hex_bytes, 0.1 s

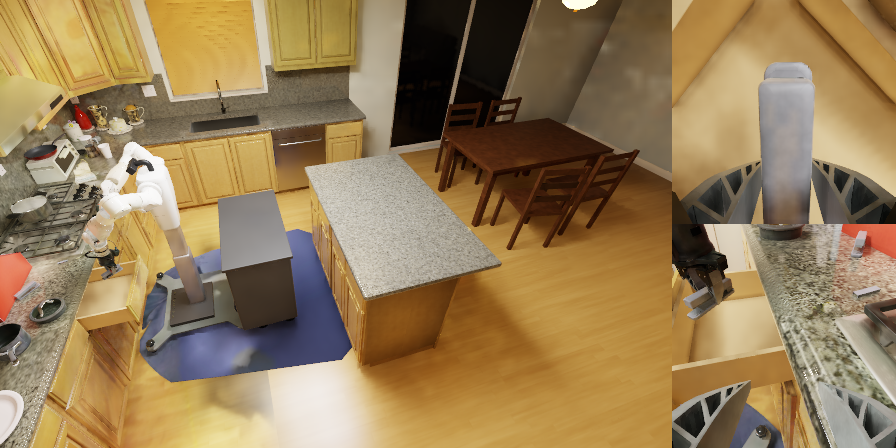R -1509 1384 1624, 4 50 -86, -100 0 -4, 47. L -1347 1487 1338, -7 100 -7, 88 3 -48, 27. Camera 1444, 0 64 77, 100 0 0

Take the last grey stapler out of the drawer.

8008008008008008006C87E67F371A7EC7D5748FE4
